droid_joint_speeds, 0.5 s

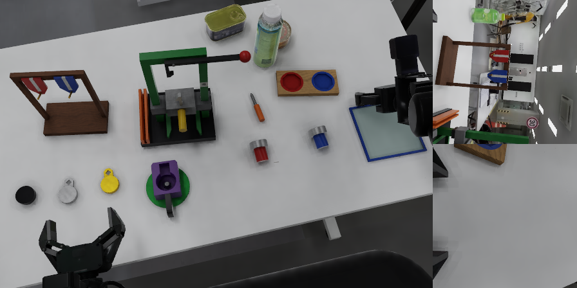R joints -39 -26 20 -35 -22 34 14, 580 -426 7, 56 2 -83, 4 -100 0, 83. L joints 25 6 -5 -83 9 -37 3, 375 249 127, 100 4 3, 3 -100 8, 107. Camera 136 32 900, 39 -6 -92, -16 -99 0

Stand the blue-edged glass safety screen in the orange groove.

[0.21, -0.11, -0.05, -0.44, -0.09, 0.33, -0.08, 0.23, 0.00, 0.00, 0.00, 0.00, 0.00, 0.00, 0.00, 0.00]
